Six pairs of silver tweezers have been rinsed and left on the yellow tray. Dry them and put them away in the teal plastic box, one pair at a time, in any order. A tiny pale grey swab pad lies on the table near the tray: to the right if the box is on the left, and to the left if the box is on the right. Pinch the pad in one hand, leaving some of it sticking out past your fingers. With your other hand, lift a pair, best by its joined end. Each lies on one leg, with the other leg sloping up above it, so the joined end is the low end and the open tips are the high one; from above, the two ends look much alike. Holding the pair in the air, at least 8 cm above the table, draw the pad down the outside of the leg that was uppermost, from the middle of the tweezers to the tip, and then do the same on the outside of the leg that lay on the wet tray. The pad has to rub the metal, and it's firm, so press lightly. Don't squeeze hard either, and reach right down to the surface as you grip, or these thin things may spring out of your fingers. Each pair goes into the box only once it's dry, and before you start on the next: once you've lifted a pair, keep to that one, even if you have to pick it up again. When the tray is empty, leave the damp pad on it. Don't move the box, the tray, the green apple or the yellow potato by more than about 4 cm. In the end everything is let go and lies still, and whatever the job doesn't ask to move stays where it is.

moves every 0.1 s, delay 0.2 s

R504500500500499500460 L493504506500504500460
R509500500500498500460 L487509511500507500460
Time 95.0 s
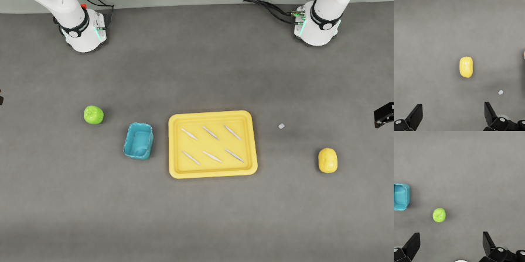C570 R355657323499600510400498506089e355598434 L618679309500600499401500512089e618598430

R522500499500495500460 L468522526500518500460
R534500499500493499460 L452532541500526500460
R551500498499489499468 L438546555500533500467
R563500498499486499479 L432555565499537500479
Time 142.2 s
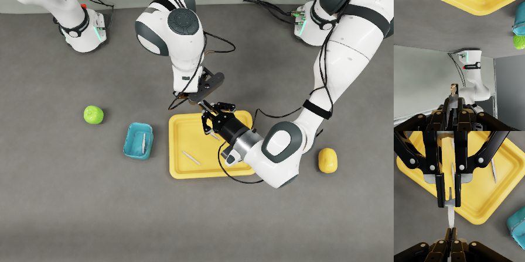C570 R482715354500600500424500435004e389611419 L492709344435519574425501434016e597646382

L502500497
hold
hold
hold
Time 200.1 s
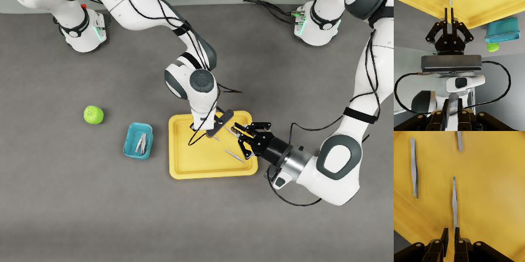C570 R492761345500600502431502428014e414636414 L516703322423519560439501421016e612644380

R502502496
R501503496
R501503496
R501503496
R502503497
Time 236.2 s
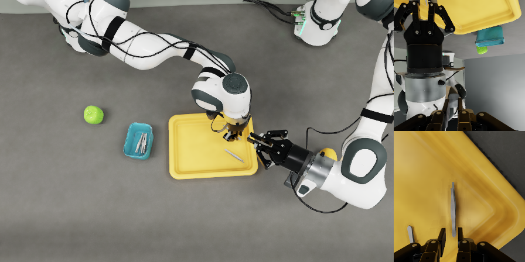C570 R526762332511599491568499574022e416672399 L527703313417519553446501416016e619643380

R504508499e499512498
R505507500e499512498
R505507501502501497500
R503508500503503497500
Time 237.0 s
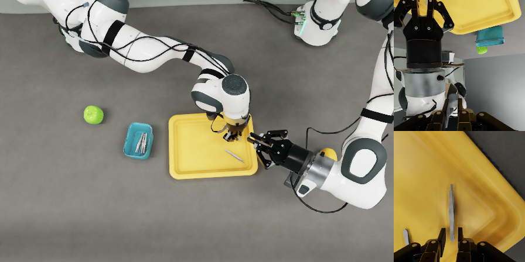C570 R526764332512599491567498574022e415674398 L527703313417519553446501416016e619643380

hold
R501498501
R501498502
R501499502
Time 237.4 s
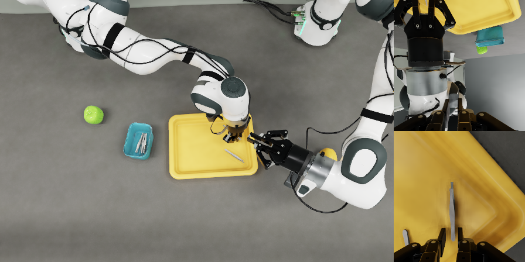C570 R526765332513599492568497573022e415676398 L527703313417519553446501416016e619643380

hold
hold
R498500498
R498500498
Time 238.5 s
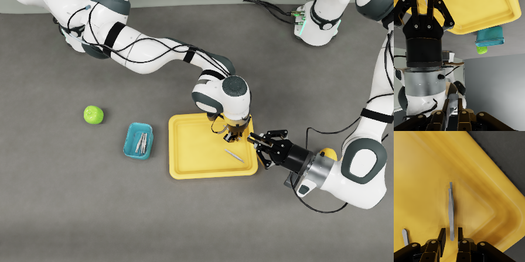C570 R526765332512599491568498573022e416676399 L527703313417519553446501416016e619643380

R500503501
R500503501
R501502501
R501502501
R501502502
R501502501
R502502501
R502501501
R502501501
R502501501
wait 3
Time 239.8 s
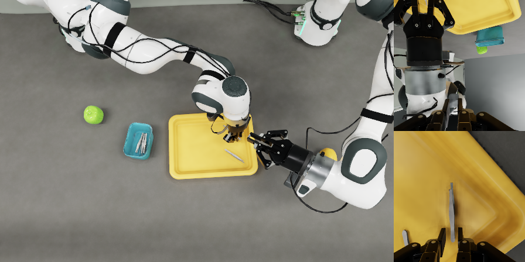C570 R526765332512599491568498574022e416676399 L527703313417519553446501416016e619643380

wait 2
R500500500500500499479
R500500500501500499479
R499500500501500500481
R498500501501500500494
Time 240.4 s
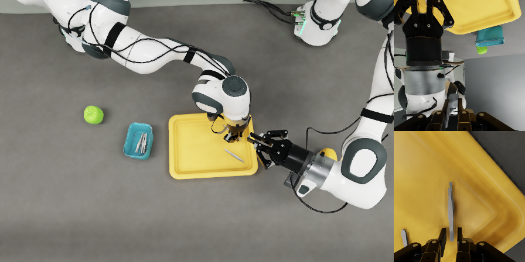C570 R527765332513599491568498574013e416677399 L527703313417519553446501416016e619643380

R498500501501500500495
R498500501501500500495
hold
R498500501
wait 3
R498491501
R498481501
R498456501501501501495
R498432502
R496410505501507501495
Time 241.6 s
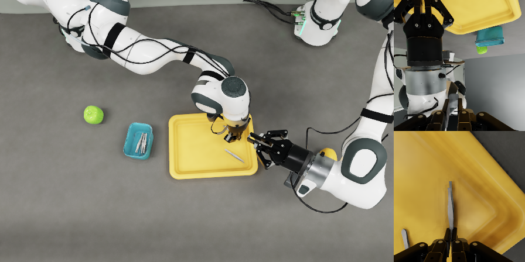C570 R527764331513599491568497573006e415675399 L527703313417519553446501416016e619643380

R492399508500512501495
R485399511500522502495
R479403514501530502495
R473419517501541503495
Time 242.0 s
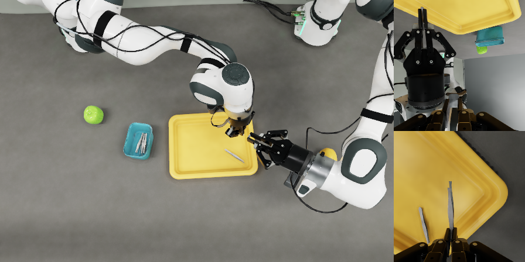C570 R527743330514599490573496569006e413665398 L527703313417519553446501416016e619643380

R470432519501549502495
R467456519501556502495
R464474518500561503495
R461487516500564503495
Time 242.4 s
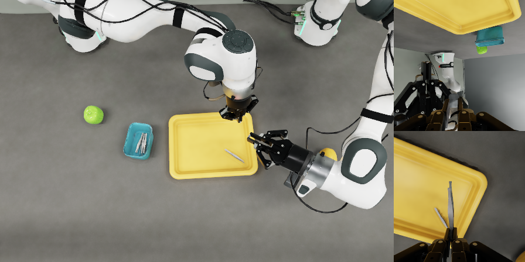C570 R522720334510599488594495535006e409649399 L527703313417519553446501416016e619643380

R462491516499565503495
R463490516499565502495
R464487516498565502495
R465485517498565502495
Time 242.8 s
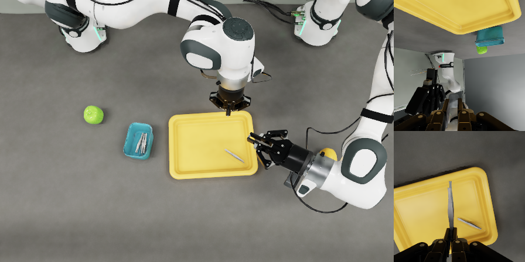C570 R512718338499599488596497472006e406640401 L527703313417519553446501416016e619643380

R467483517498566502495
R468483518498566502495
R469483517498565502495
R469483518498565502495
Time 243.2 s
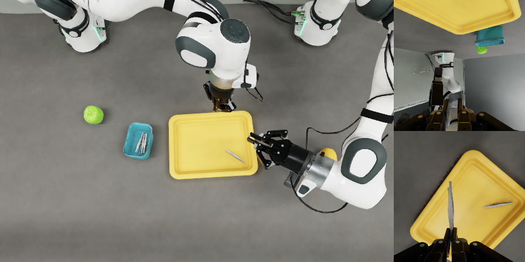C570 R502719343490599493558500418006e403635403 L527703313417519553446501416016e619643380

R470484518498565502495
R470484517498563502495 L494500504500502500490
R471483517498560502495 L488501508
R474483515498553502495 L475501517500506500490
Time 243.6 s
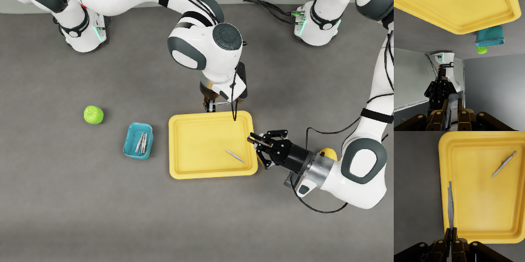C570 R493719348486599502495501400006e400630405 L527703313417519553446501416016e619643380

R478483513497547501495 L464501525500508500490
R483484511497539500495 L453500534500510500490
R487485510497533500495 L447500541500512500490
R492485508497524500495 L449500542499512499490
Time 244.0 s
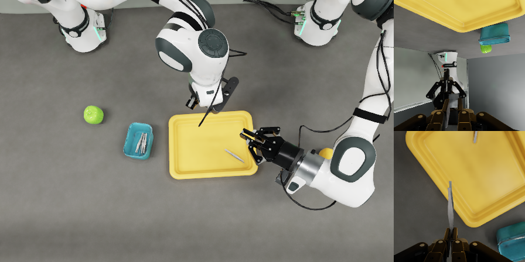C570 R485718352486598510445501417006e396625407 L520703318420518557442501418016e615643380

R496485506497517499495 L452502542499512499490
R501485504497510499495 L460503538499510498490
R503485503497506498495 L465504535499510498490
R505485502497504498495 L472506532498509497490
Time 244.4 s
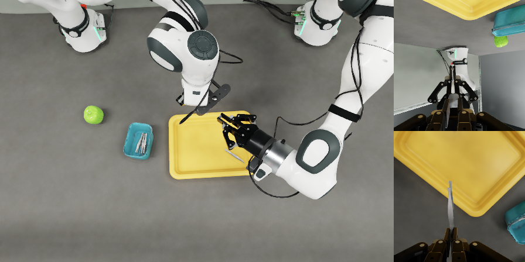C570 R481718353487598513427499432006e393621408 L504702331427517566433500426016e607644380

R505485501497503498495 L476507529498508497490
R505485501497502498495 L480510525498507497490
R505485501498502498495 L483512522498506497490
R505486501498502499495 L488513518498505497490
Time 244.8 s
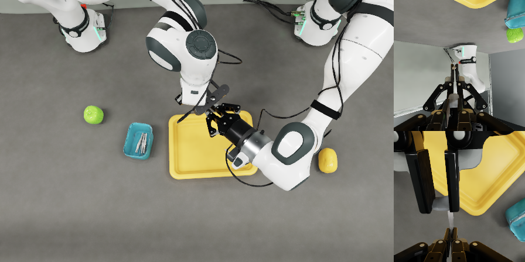C570 R481718354488598513425499434006e393620409 L493702341433516572427500432016e601644381

R503490501 L490513515498505497490
R502495501 L494511511498504497490
R501500502 L497509508498503498490
R500503501 L500507503498502498490
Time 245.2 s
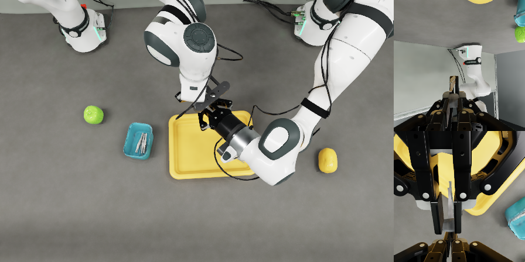C570 R482714354490599511424499435006e392619410 L489705347436517575424500435016e598645382

R500503500 L501506501498502498490
L502505500498501498490
L502504500497501498490
L502504500497501498490
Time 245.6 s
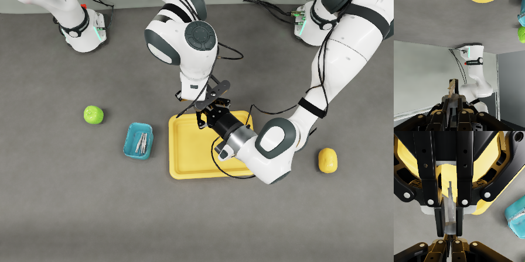C570 R482714354489599511424499435006e393618411 L488706348437516576423501436016e597646382

L502504500497502498490
L502502500
L502500499
L502499497
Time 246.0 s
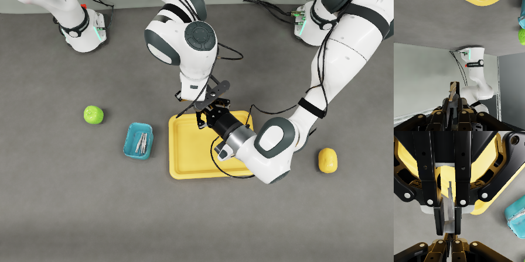C570 R482714354489599511424498435006e393618411 L488707349438519576423501437016e597646382

L502499497
L501500498
hold
hold
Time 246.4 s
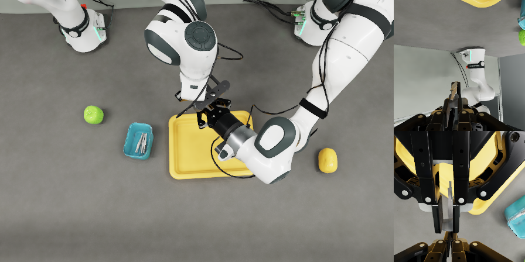C570 R482714354489599511424498435006e393618411 L488707348438520576422500437016e598646382

R502500500
R502500500
R502500500
R502500500
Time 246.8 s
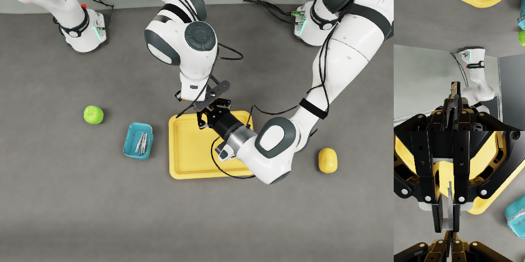C570 R482714354489599511424498435006e393618411 L488707348438520576422500437016e598646381

hold
hold
hold
hold
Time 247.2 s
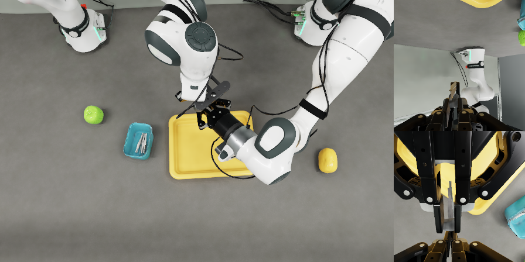C570 R482714354489599511424499435006e393619411 L488707348438519576423500437016e598646381

L499502501
L498504501
L498506501
L498507501
L499507500
L499506499
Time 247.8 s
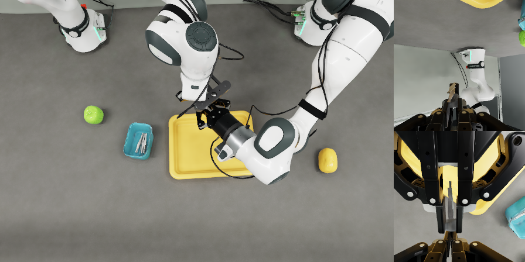C570 R482714354489599511424499435006e393619411 L488708348438519576422501437016e597647381

L501505497
L502504495500499500490
L505503492500498500490
L508503489
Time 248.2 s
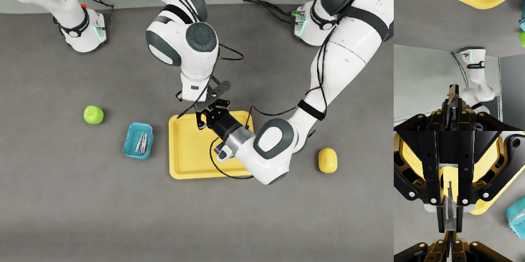C570 R482715354489599511424499435006e393619411 L488708349438519576422501437016e597647381

L511503487500497500490
L513503485500496500490
L513503486500496500490
L513503486500496500490
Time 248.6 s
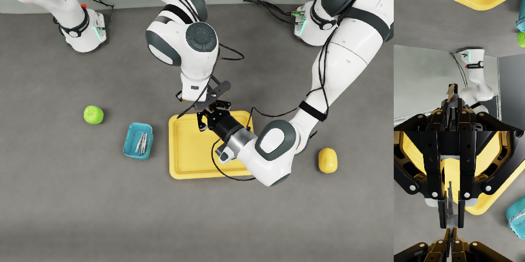C570 R482715354489599511424499435006e393619411 L489708347437519576423501436016e598648381

L511503489500497500490
L509502491
L507502494
L505503496
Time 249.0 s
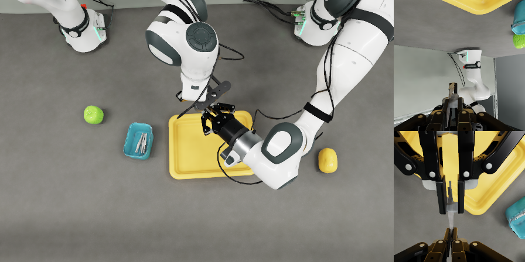C570 R482715354489599511424499435006e393619411 L491708343436519574425501434016e600648380

L504503497
L504503497
L504503497
L504503498
L503503498
L503503498
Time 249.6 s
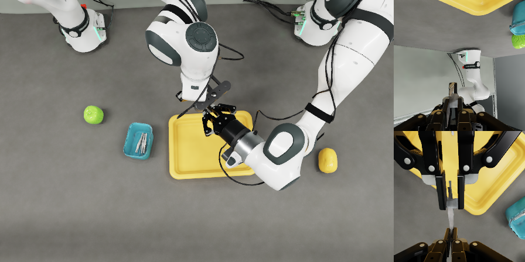C570 R482714354489599511424499435006e393619411 L492708343435519574425501434016e600648380

L502503498
L504502496500498500490
L506502494
L510501490500496500490
L513500487500496500490
L517498484500495500490
L518495482500495500490
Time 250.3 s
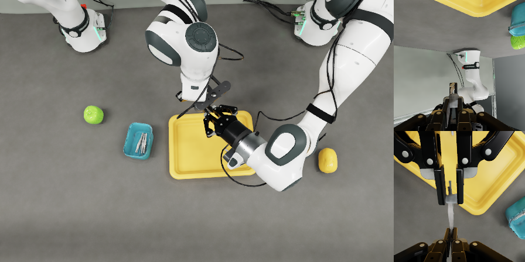C570 R482714354489599511424499435006e393619411 L494708341435519573425501433016e601648380

L512495488494498507490
L505495494487501513490
L499501500471506526490
L496507502457509536490
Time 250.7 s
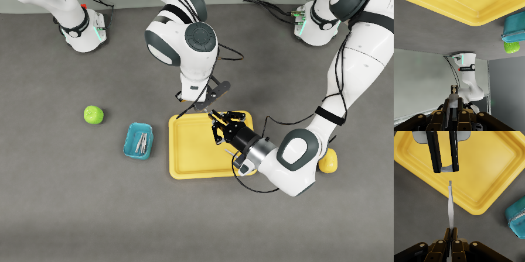C570 R482714354489599511424499435006e393619411 L499710336432520570428498431016e603648379

L496513503450509541490
L498510505460507533490
L501510508459506533490
L502505509469505524490
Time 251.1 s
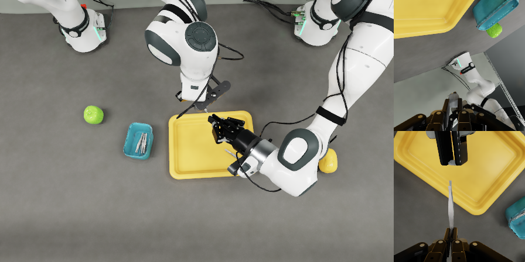C570 R482714354489599511424499435006e393619411 L498713333429523567433450446016e605648379

L502506509463505529490
L502503510471504522490
L502507510465504529490
L502505510472503523490
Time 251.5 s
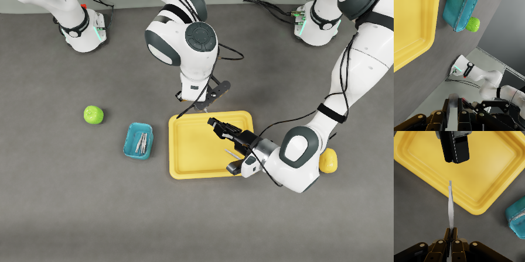C570 R482714354489599511424499435006e393619411 L498717332425523562451418471016e608646379

L502507510466504530490
L500504509473503524490
L499506508467503532490
L497504507474502526490
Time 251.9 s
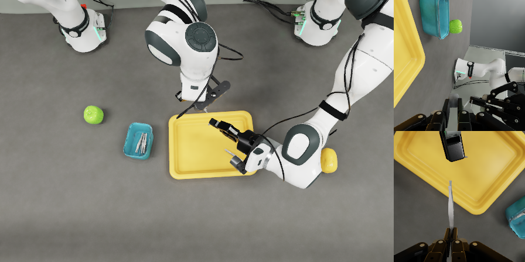C570 R482714354489599512424499435006e393619411 L499720333422521558475403501016e612646379

L496507505467503536490
L496509504463503542490
L495507503469502537490
L495507502466504542490
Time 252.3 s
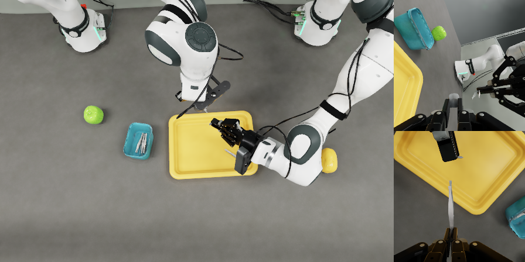C570 R482714354489599512424499435006e393619411 L500723333419516557504406533016e616648378

L495505501460507548490
L495500500453511554490
L495497498450513556490
L494496495459511547490
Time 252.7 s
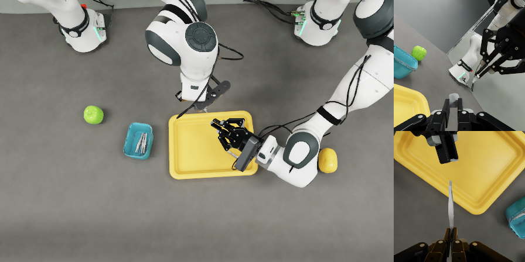C570 R482714354489599512424499435006e393619411 L500726335419503559543435563016e619659375

L493497494468508536490
L486497501480506522490
L480496508488505513490
L473492519494506507490
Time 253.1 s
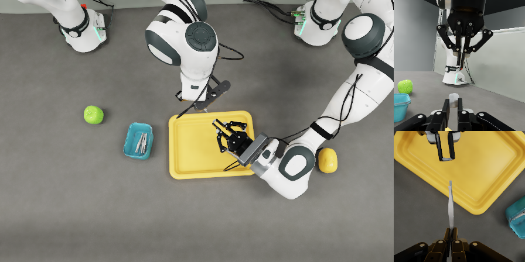C570 R482714354489599511424499435006e393619411 L501726335427493568568488572016e616675373

L468490527496507504490
L469488529497507503490
L471486529497507503490
L476487524497506502490
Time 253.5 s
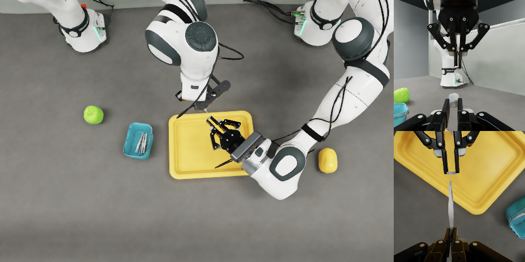C570 R482714354489599511424499435006e393619411 L496726339431492572572496569016e610679373

L481487520497505502490
L486489515497504501490
L490490512498503501490e492489501
L493491509498502501490
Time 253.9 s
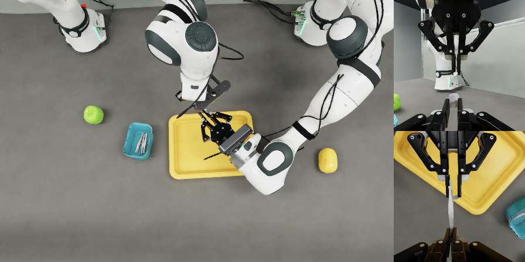C570 R482714354489599511424499435006e393619411 L489724345435492575576497565016e606678374

L494492507
L494490505
L494489504
L494489504
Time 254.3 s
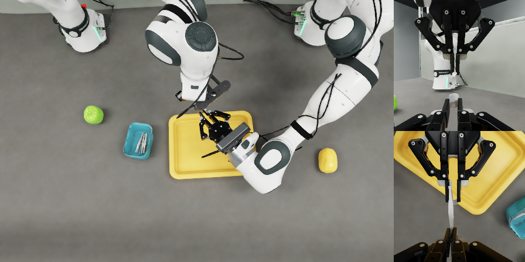C570 R482714354489599511424499435006e393619411 L489725347436492576577497564016e605678374

L494489505
L494490504
L496493504
L498496503
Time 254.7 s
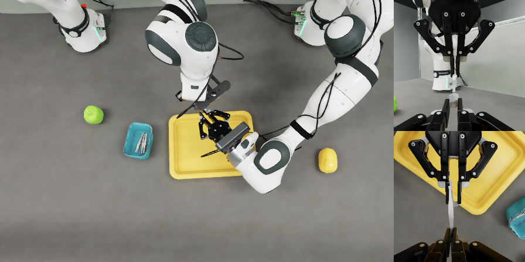C570 R482714354489599511424499435006e393619411 L488723347436492577577498564016e605677374

L501499502
L502501502
L502501501
L502500501
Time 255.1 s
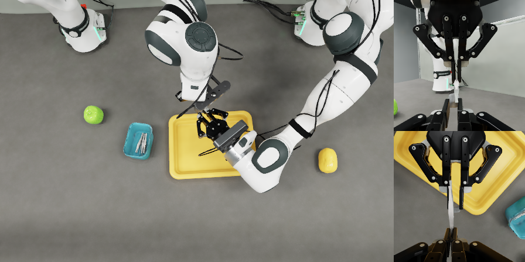C570 R482714354489599511424499435006e393619411 L487722348437493577577500563016e604676374

hold
L501499499
hold
L500498499
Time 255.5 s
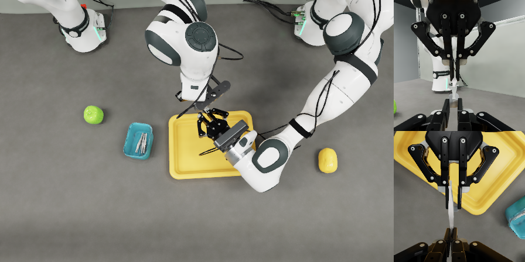C570 R482714354489599511424499435006e393619411 L487722348437493577577499563016e604676374

L499498500
L499498500
hold
hold
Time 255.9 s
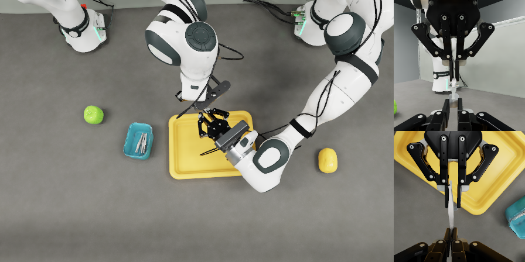C570 R482714354489599511424499435006e393619411 L488722348437492577577499563016e604676374

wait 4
L500498500
L500495501
L501493501
L501492501
L501492500
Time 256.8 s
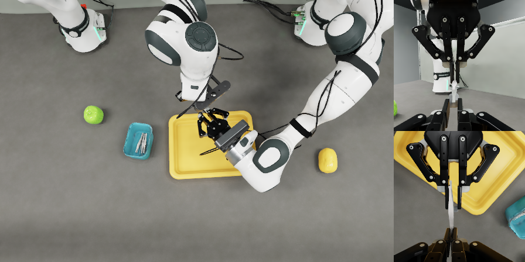C570 R482714354489599511424499435006e393619411 L487721348436492577577500564016e605675374

L501492500
L502495498
L503496496500499499490
L506497493
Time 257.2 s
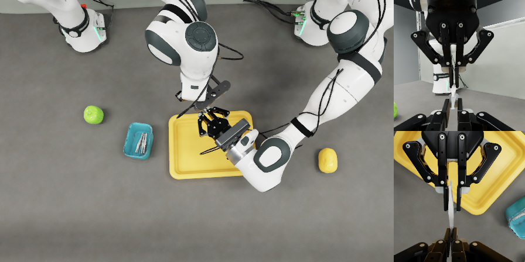C570 R482714354489599511424499435006e393619411 L488719348437492577577500564016e606674374

L509497489501498499490
L511497487501497499490
L513497486501497499490
R499502501 L513497486501497499490
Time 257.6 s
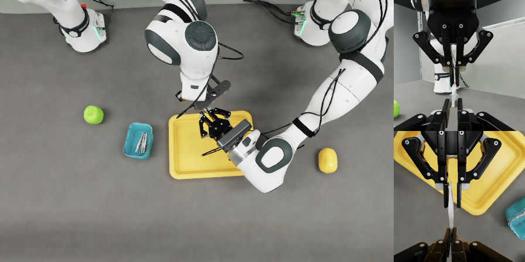C570 R482714354489599511424499435006e393619411 L489719346435493576576500565016e607673374

L512496487501497500490
L509496490
L507495492
L504495495
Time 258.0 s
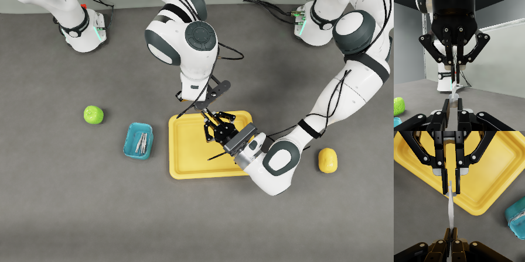C570 R482714354489599511424499435006e393619411 L493719342433493574574500567016e609673373

L502495497
L501495498
L501495498
L501495498
L501495498
L501495498
L501495498
L500495499
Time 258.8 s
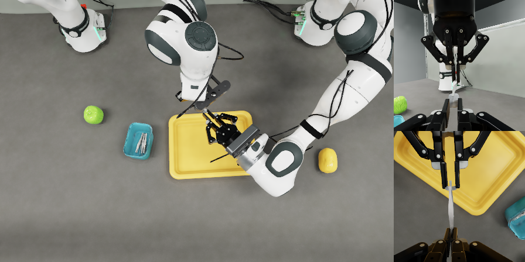C570 R482714354489599511424499435006e393619411 L494719341432493573573500568016e610673373

L500496499
L500497499
R500502501 L499498499
R499502501
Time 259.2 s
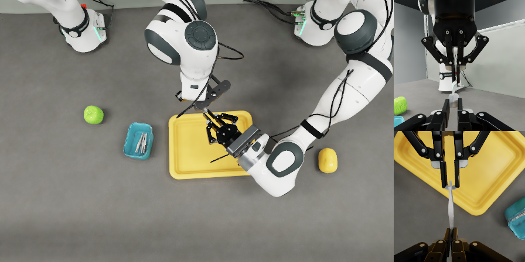C570 R482714354489599511424499435006e393619411 L494719341432493573573500568016e610673373

R499502501
R499502501
R499502501
R499502501
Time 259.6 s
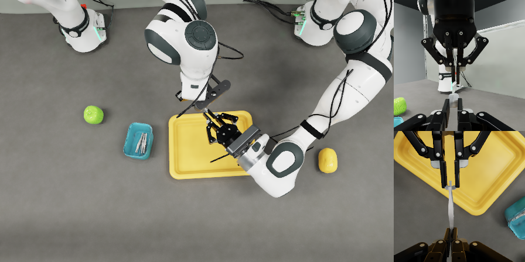C570 R482714354489599511424499435006e393619411 L494718341433493574574499567016e610673373

R499502501
R499502501 L501502497500498500490
R499502501 L503502495
R499502501 L507503491
R500502501 L511504488500496500490
R490502498502505500495 L516506484500495500490
R482502495503510499495 L520508482500495500490
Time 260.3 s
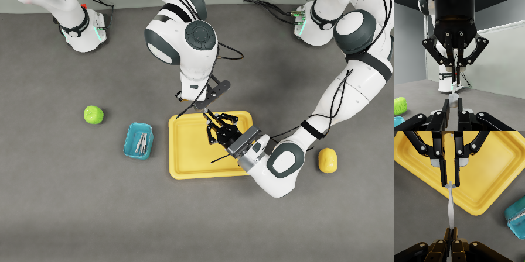C570 R482714354489599511424499435006e392619411 L494718340432493573573499568016e610673373

R458501486505522499495 L520507484506497494490
R440497479507533497495 L518508489512501488490
R424495473508542497495 L520506488528505474490
R417495471507546497495 L523504486541508464490
